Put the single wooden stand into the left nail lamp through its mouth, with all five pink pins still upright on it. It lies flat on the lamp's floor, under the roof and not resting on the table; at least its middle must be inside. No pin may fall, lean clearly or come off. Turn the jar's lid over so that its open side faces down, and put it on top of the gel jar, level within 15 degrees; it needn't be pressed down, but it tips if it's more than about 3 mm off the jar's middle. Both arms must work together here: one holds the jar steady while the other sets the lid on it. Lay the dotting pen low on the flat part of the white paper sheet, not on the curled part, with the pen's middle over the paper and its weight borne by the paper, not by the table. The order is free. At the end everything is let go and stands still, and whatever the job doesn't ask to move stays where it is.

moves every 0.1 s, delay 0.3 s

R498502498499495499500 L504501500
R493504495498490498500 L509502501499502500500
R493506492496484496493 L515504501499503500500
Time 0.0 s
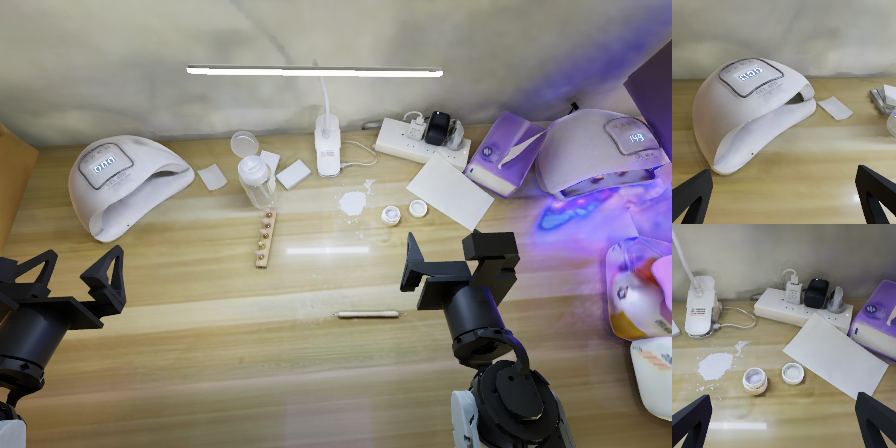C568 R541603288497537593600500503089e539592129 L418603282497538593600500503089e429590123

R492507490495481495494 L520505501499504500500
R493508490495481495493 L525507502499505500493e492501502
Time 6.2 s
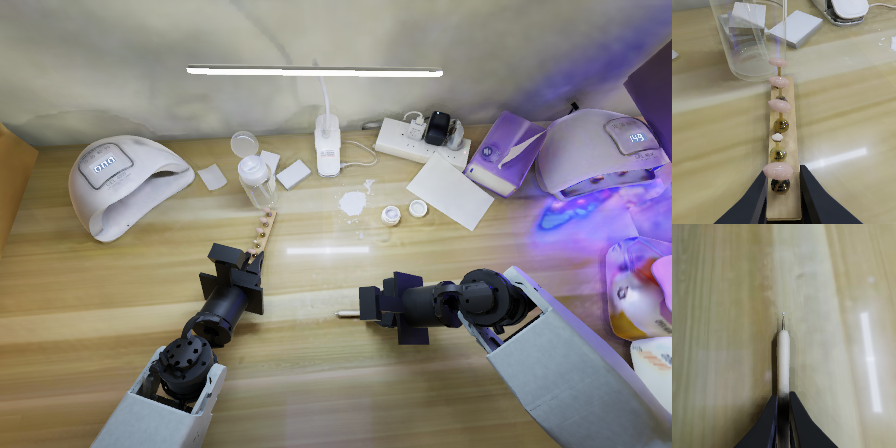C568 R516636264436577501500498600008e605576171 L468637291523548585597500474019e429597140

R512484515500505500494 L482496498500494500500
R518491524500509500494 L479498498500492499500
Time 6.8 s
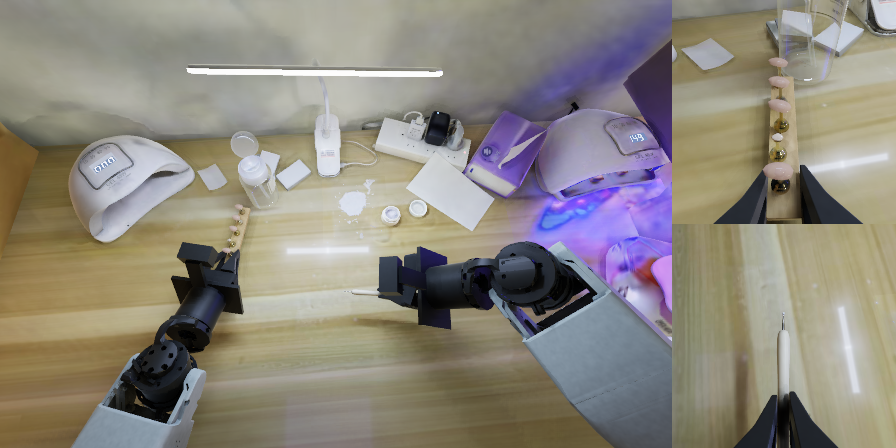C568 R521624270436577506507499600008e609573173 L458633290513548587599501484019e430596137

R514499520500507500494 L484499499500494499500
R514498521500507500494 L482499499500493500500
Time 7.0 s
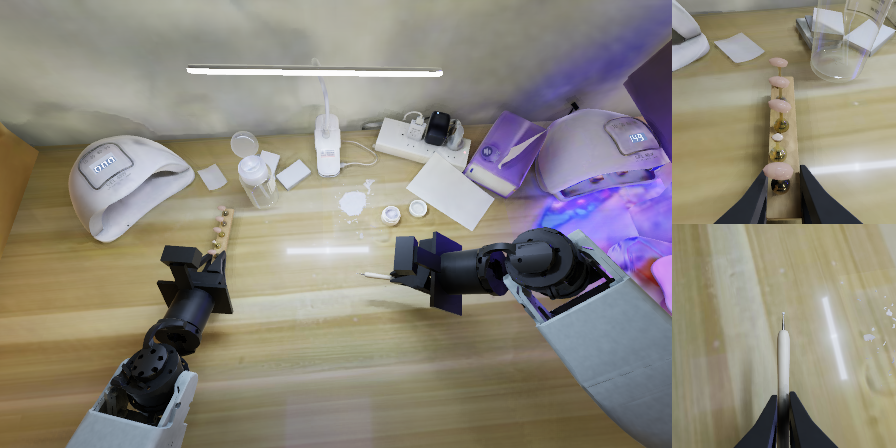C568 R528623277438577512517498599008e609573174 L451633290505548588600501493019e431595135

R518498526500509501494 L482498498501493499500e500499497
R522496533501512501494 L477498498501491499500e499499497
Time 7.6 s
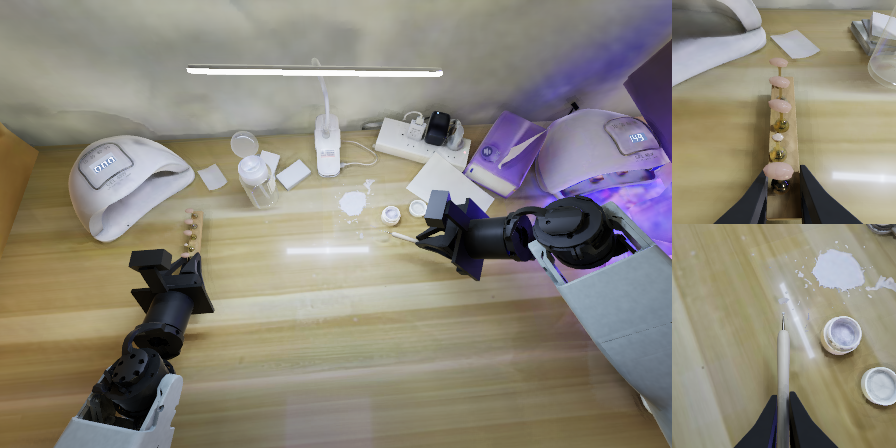C568 R539624293441577524535498593008e606575177 L439633288493548587600500508019e432594133

R515497523501508501494 L483499498500494500500e496500499
R514496523501507501494 L489499499500495499500e494500500
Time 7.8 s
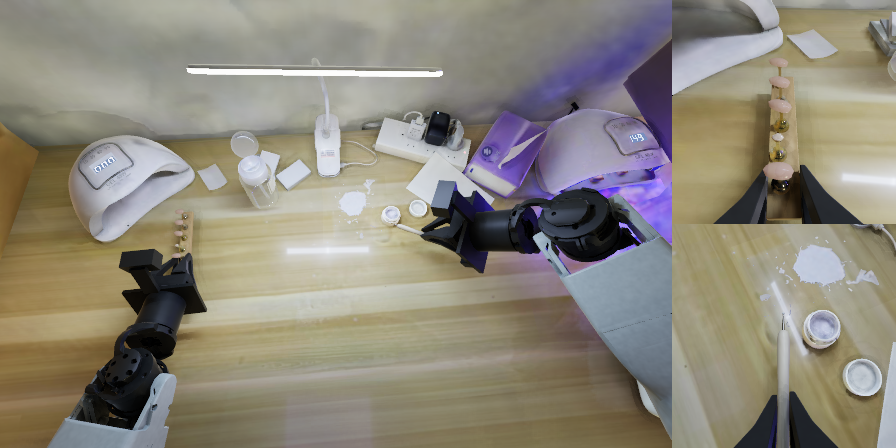C568 R541623295442577525538498593008e606576178 L436633288491548587599501510019e432594133

R517498525500509501494 L488499499500495500500
R520498528500510501494 L482499499501494501500
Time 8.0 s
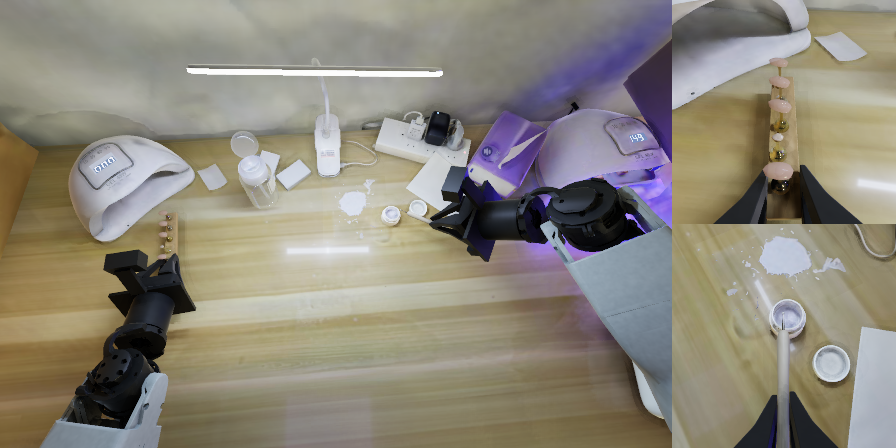C568 R545624300444577529545499589008e604577180 L430633288485547587599502516019e433594133

R514497522501507500494 L487499499501496500500
R510500517500505500494 L491500499500497500500
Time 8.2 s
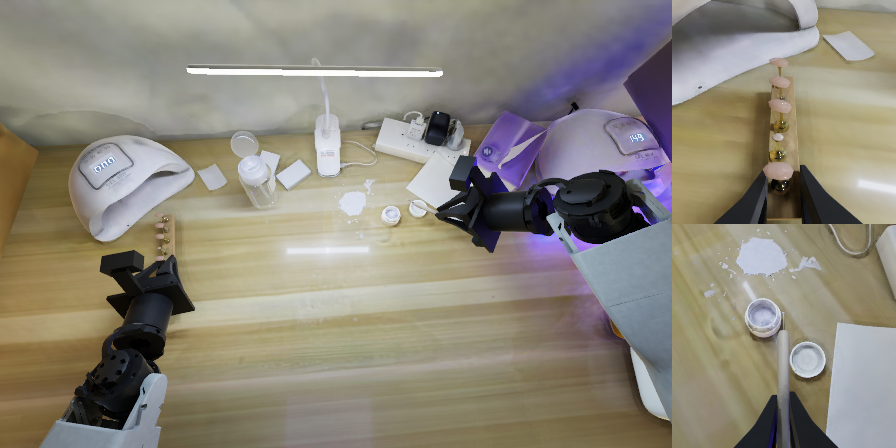C568 R548623304445577532549498587008e603577181 L429633287483548586598500520019e432594133

R509505514500505501494 L492500499500497499500e494500500
R509505514500505501494 L492500499500497499500e492500501
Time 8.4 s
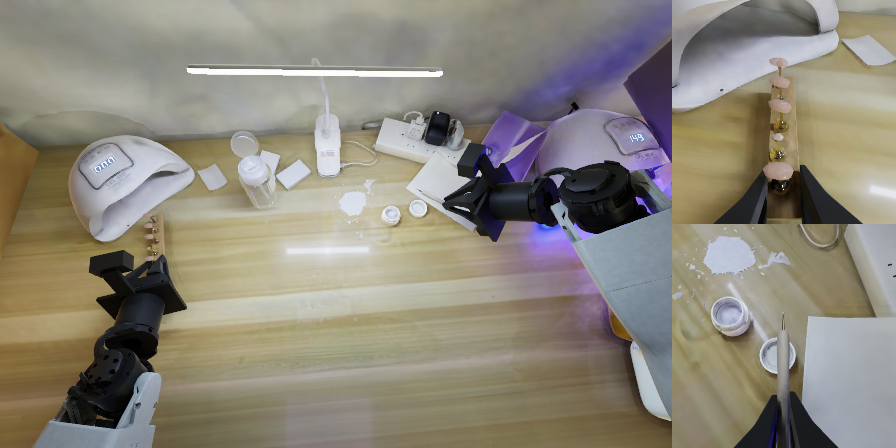C568 R552624310447577536555499584008e602578184 L425633287479548585597501524019e432594133

R506505510500504501494 L493499500500498500500
R503505506 L493499500500498501500
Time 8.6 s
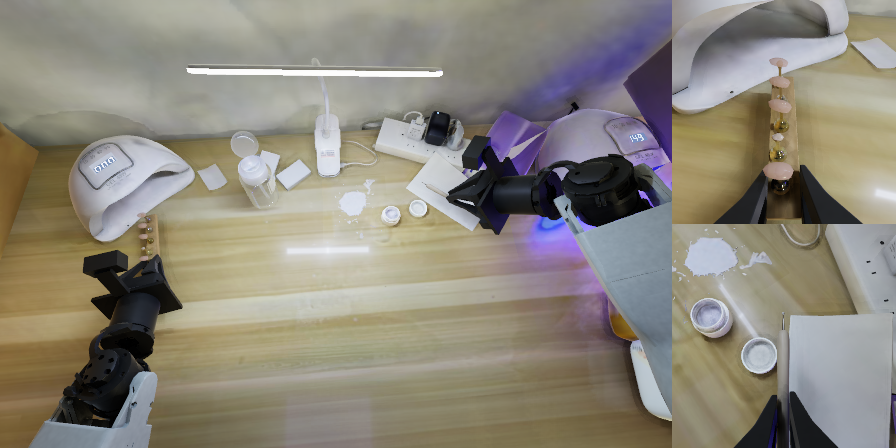C568 R555624314449577538558498581008e601579186 L423633287477547585597501526019e431594133

R501505504 L495499500
R500506502 L495499500500498500500
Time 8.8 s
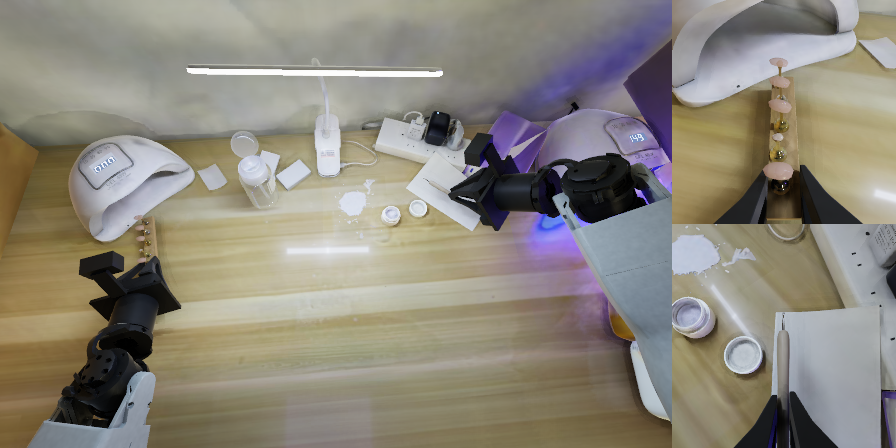C568 R557626316450577539561499580008e599579187 L421634287476548584596500528019e431594133

R499506501 L495499500
R499503501 L497499499e493500500
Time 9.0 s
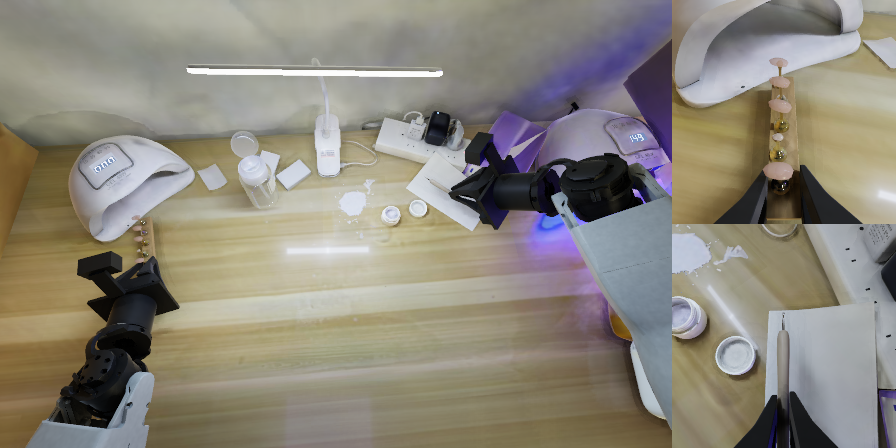C568 R558627317450577540562499579008e599580188 L421634286475548584596500529019e430594133

R498503501 L496499500501498500500e492500501
R498505501 L494499500
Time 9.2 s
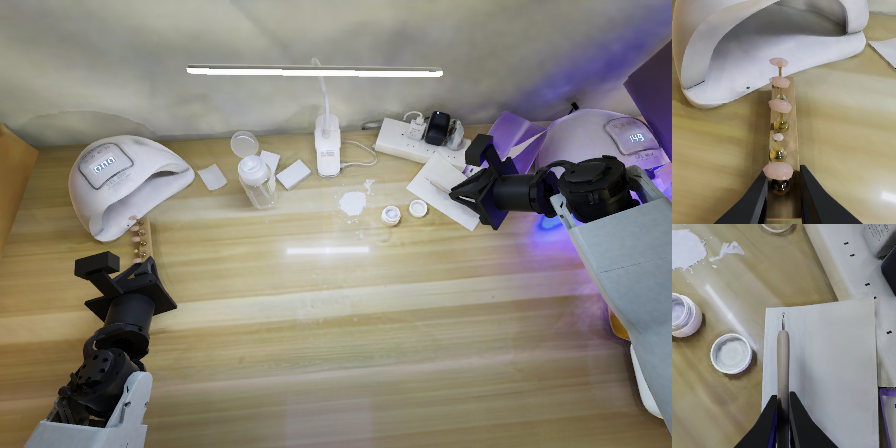C568 R558628317450577540562499578008e598580188 L420633286474548584596501529019e430594133

R498504501 L496499500
R498501501
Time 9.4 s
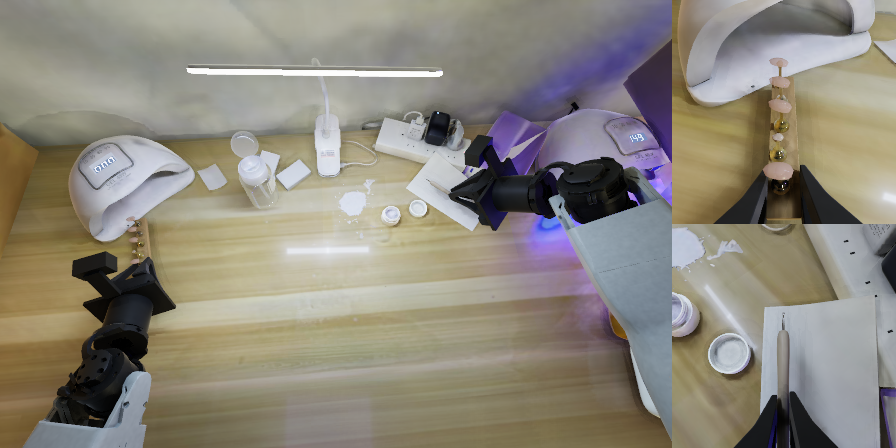C568 R558629317450577540562499578008e598580188 L419634286473548583595500531019e430594133

R499498502
R500498501
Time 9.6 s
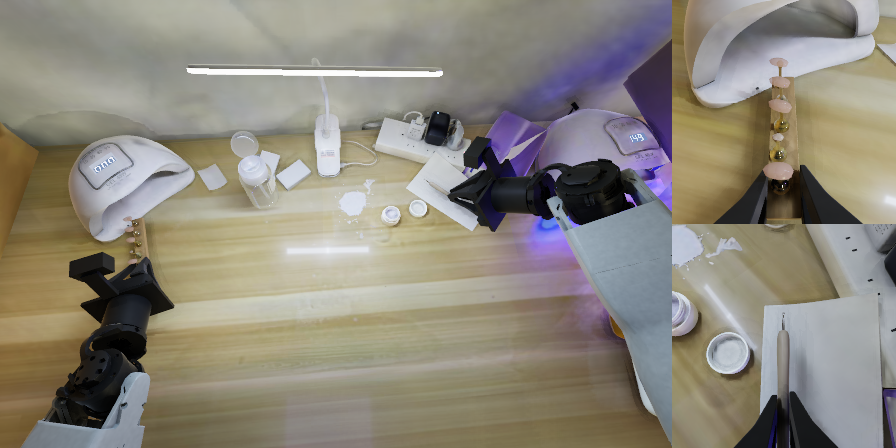C568 R558630317450577540562500578008e598581188 L418633286472548583595500532019e429594133

R500498501
hold
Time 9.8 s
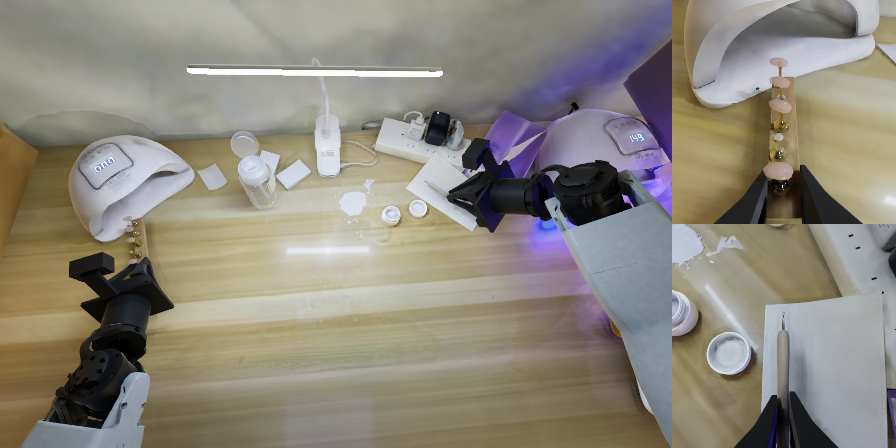C568 R558630317450577540562500578008e597581188 L418633286472548583595500532019e428594133

hold
R501506500 L498499507499499500500
R502512500 L496498514
R502514500 L492496526
R500513499 L489494533
R500509500500501500494 L489495536
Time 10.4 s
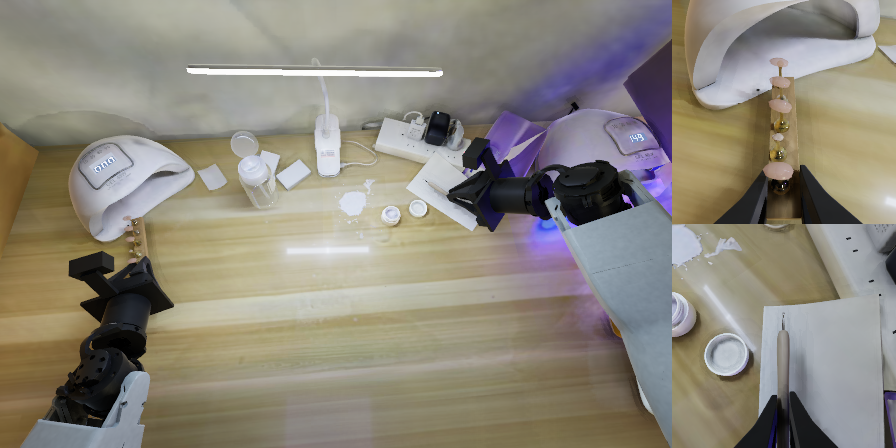C568 R558630317450576541562499579008e597581188 L418633286472547583595500532019e428594133

R501507500 L490497536501499501500
R500504499 L489498536
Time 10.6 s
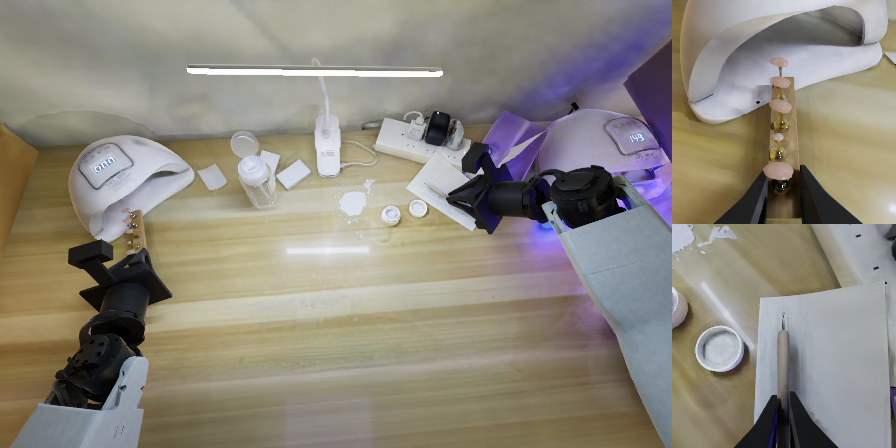C568 R558634317450576540562499578008e597581188 L416633292471548583595501533019e428596138

R500503499 L488499536
R500501500500500500514 L488498532
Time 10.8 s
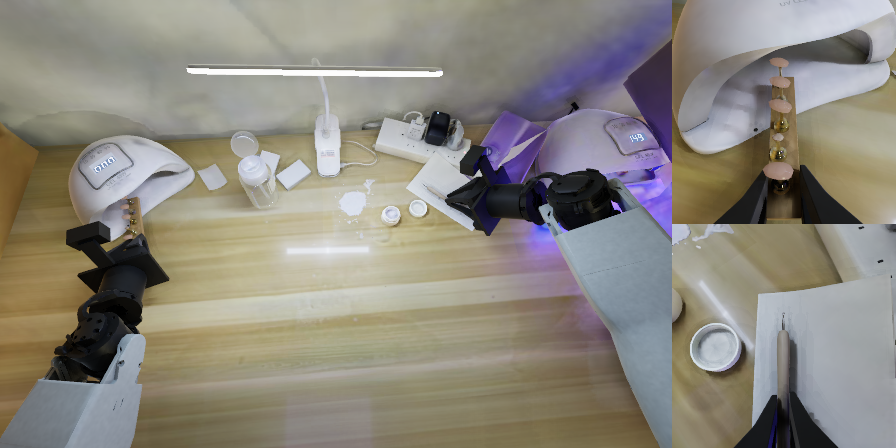C568 R558635317450576541563499578008e596582188 L414633297471548583594500533019e428598143

R500501500500500500509 L490497529
R500498499500500500511 L494499521
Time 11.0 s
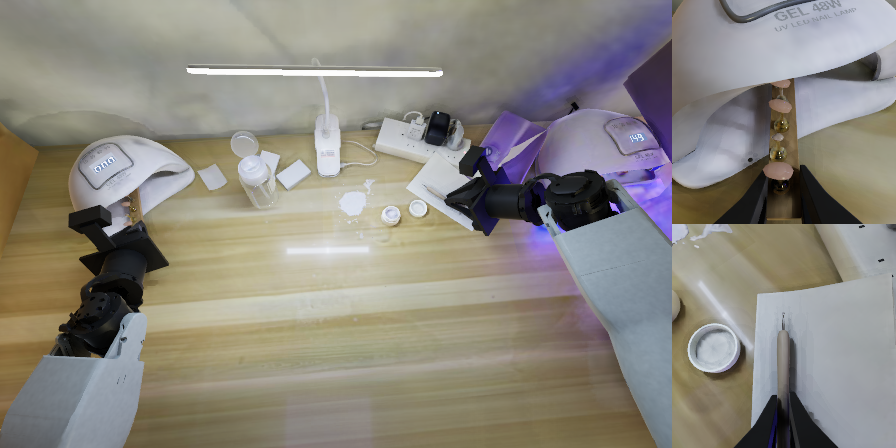C568 R558636317450576541563499578008e596582188 L412633305470547583594501534019e427599151

R500495499 L496502514
R500490499500500499506 L497505507
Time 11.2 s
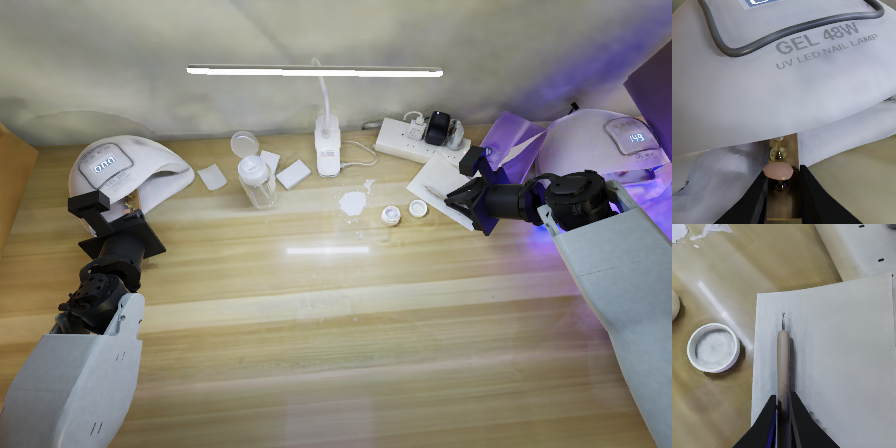C568 R558636317450576541563499578013e596582188 L409633311470547583594501534019e426600157

R500487500500500500505 L498507502
R502482500 L499504500
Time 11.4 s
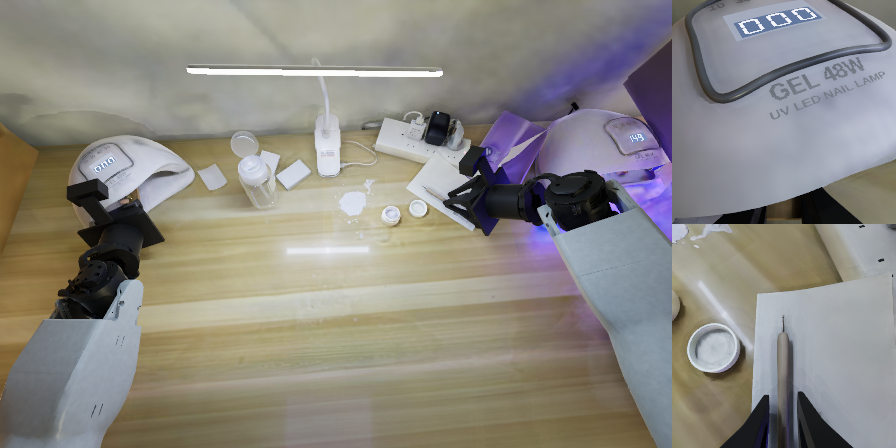C568 R558636317450576541563499578018e596582188 L408632315470547583594501534019e426600161

R503481499
R498480496499500499506 L500500500500500499520
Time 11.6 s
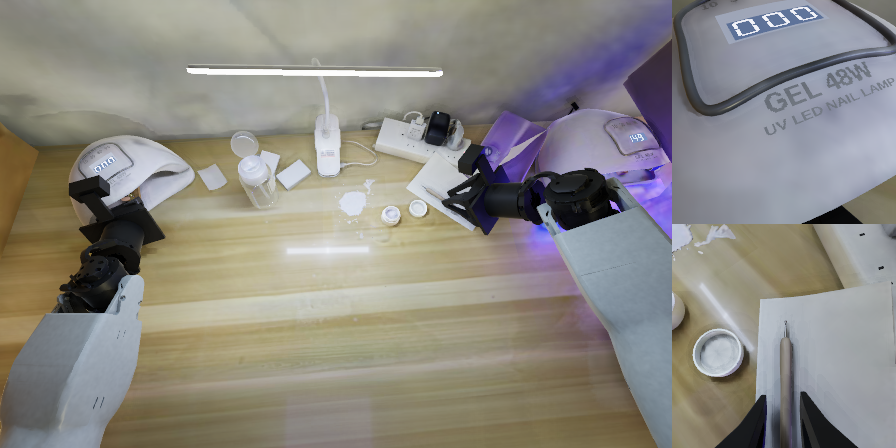C568 R557634318450576542563499578022e596582188 L408634316470547583594501534019e426601162

R492479495498500498506 L500499500500500500520
R484486491497499497516 L499499500500500500514
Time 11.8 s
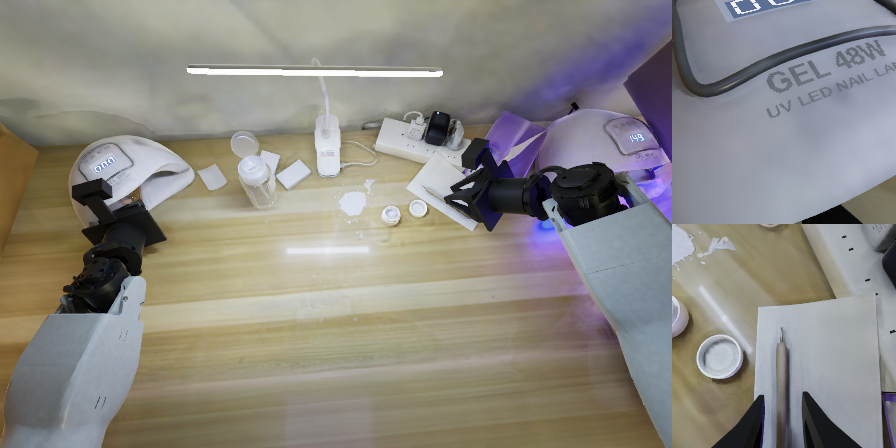C568 R558631318450576542563498578023e597581188 L408635315470548583594501534019e426601162

R479493490497499497513
R477500489497500497517 L503500490
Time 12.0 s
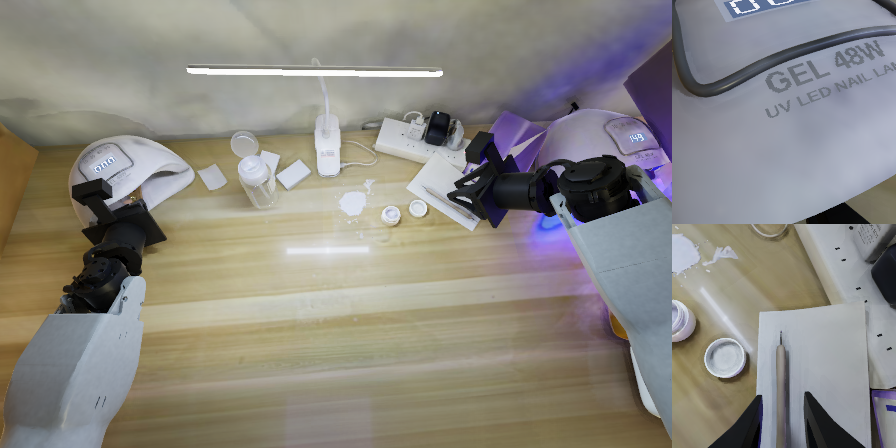C568 R558626318451577542563498577027e598580188 L408635315470548583594501533030e426601162

R478501491497500497511 L506498481
R484505493498500498509 L510496470501503500500
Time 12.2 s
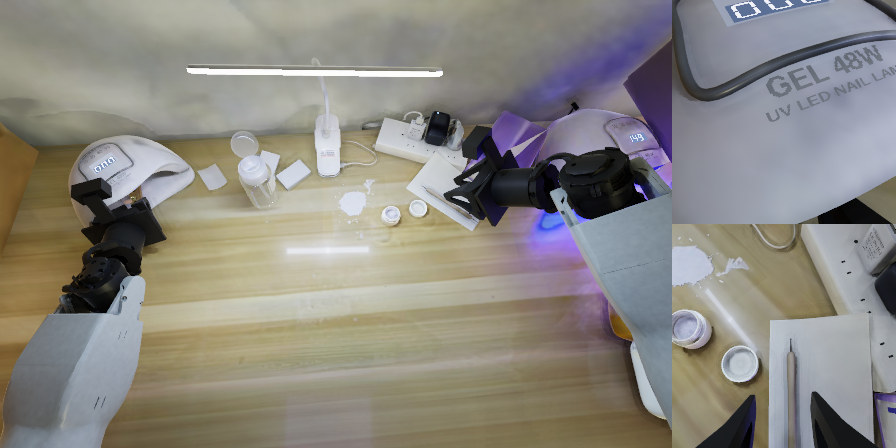C568 R556623317452578541563498577034e599580187 L408635316470547583594501533037e426601162

R490507497 L511496464501504500500
R495507499 L511497468501504500500
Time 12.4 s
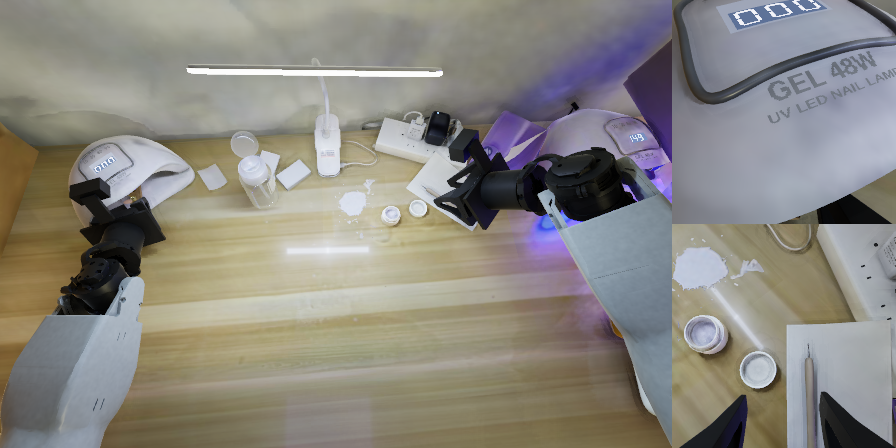C568 R551623314455580539563498578047e598580187 L408633314470547583594500533037e426600160

R498506500 L508496474501504501500
R499506500 L507494480502505501500
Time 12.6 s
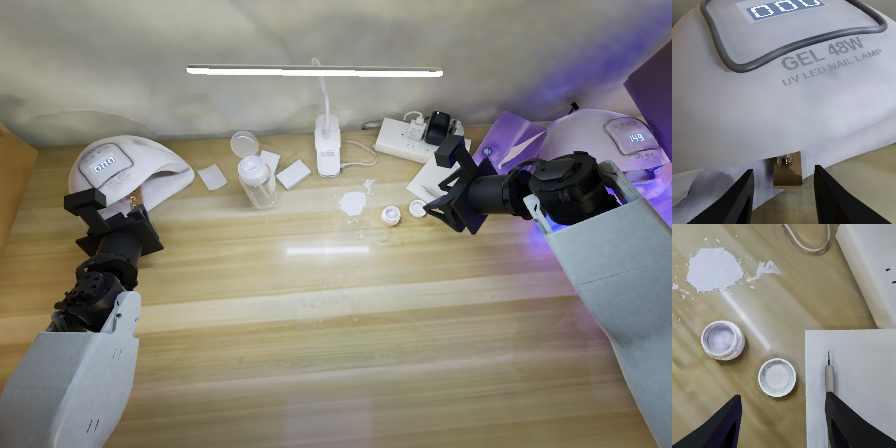C568 R547624313455581538562498578052e597581187 L410632309471546584595500532037e425600155

R499506500 L506492483502505501500
R498504499 L504494485501504501500
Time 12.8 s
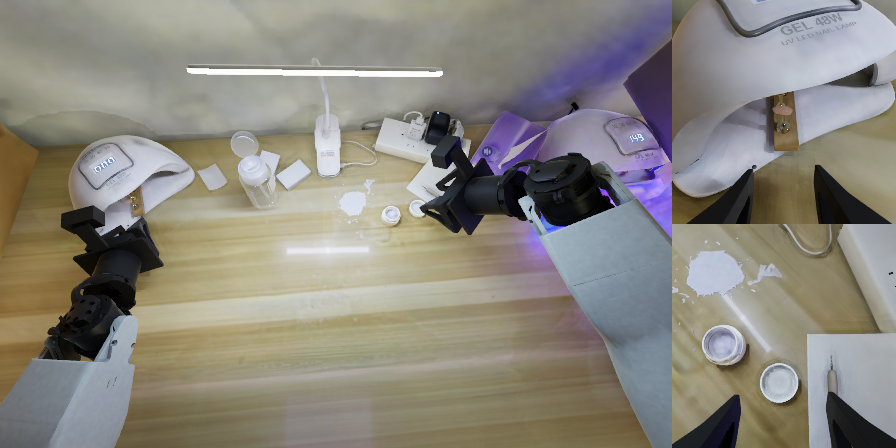C568 R546625313455581538563498578053e597581187 L412632302474546585595500530037e424599148

R499503500 L504499490
R500503500 L504499493
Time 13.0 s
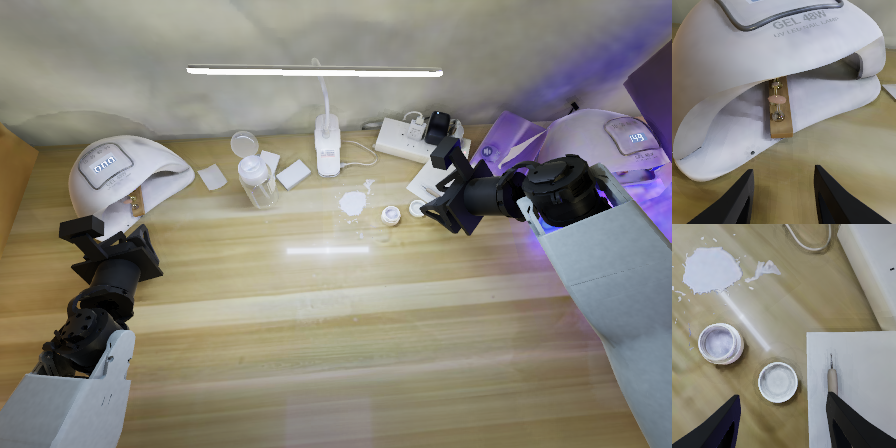C568 R546626313456581538563498578053e596582187 L413630299476544587596500526037e423598144

R500504500 L504498494501502500500
R499504499 L504497493
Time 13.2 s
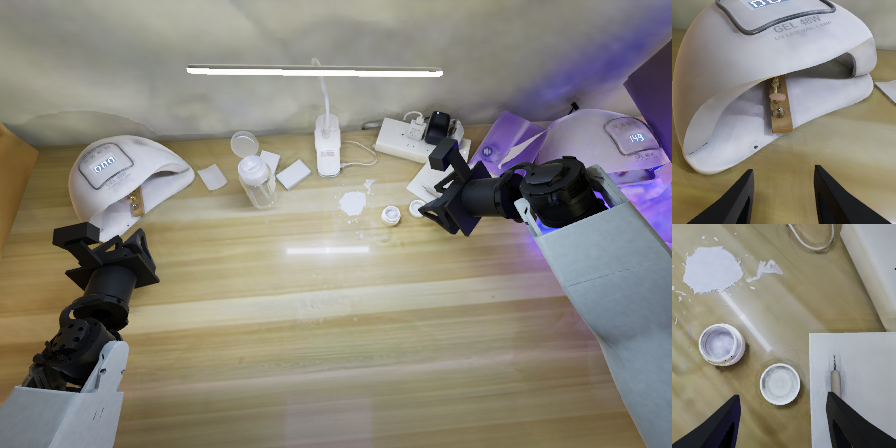C568 R546626313455581538563498578053e596582187 L413629297478543587597500525037e421597141

R499504500 L503498492501502501500
R499503500 L503500493
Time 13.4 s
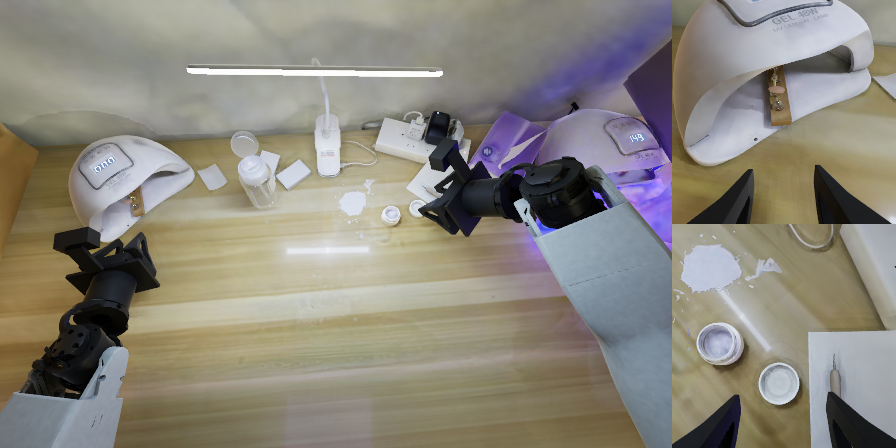C568 R546627313456581538563498578053e596582187 L414629296479543588597500524037e421596140

R499503500 L503499494
R499504500 L503498494500502500500
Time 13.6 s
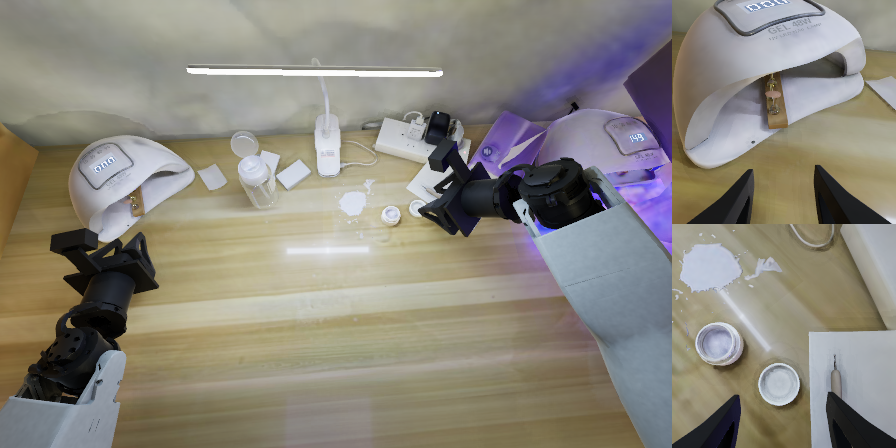C568 R546628313456581538563498578053e596582187 L415627295480542588597500522037e420596138

R499503500 L503498496
R499502499 L501501497
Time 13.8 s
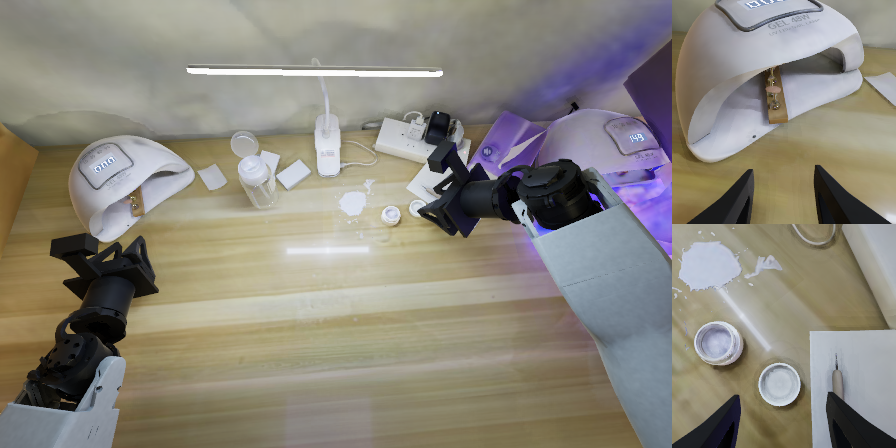C568 R546628313456581538563498578053e595582187 L415627294480542589598501522037e420595137

L501501499
hold
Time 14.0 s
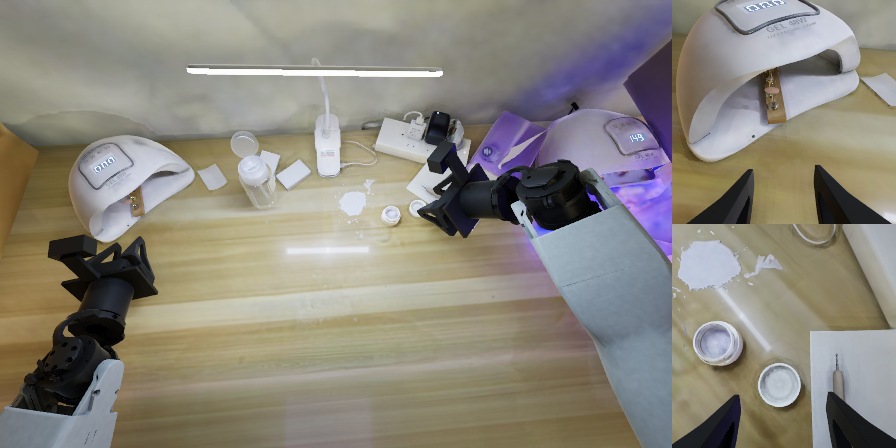C568 R546629313456581538563498578053e595582187 L415627293481541589598500521037e419595136

hold
hold
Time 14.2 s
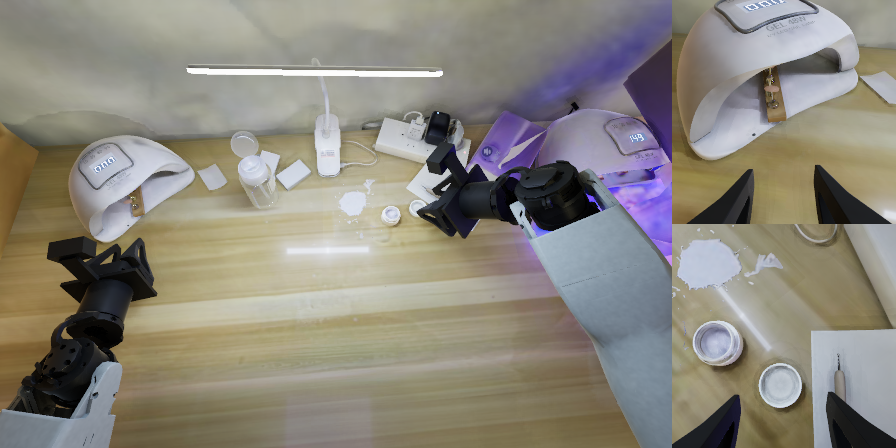C568 R546629313456581538563498578053e595582187 L415627293481541589598501520037e419595136

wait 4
R497508501499500500500 L506497498499502496500
R494515502 L512494496498503493500
R492518504499500500495 L517488495496504489500
R493515505499500500495 L520486494495505486500
R496509506 L521483494496506485500
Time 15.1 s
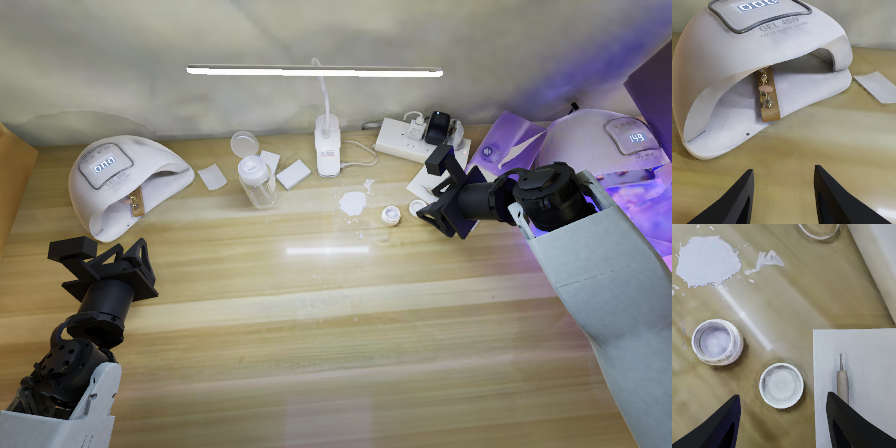C568 R546630313456582537563499578053e595583187 L417626292483542589598499519037e419595136

R498505505 L522484494495505485500
R499502503 L522485493494505485505
